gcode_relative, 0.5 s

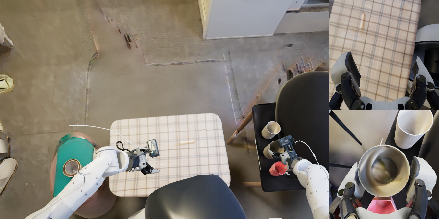R 394 -528 66, 72 25 -65, 31 -95 -2, 76. L 336 68 219, 13 -74 -66, -98 -20 3, 96. Camera 58 41 1375, 41 -2 -91, -7 -100 -1

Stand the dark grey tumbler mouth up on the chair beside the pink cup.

T1 G91 G1 X1.5 Y-16.1 Z-6.4 A-0.2 B0.3 C-1.7 S74.2
T2 G91 G1 X0.4 Y0.4 Z0.2 A0.0 B0.0 C0.0 S96.8
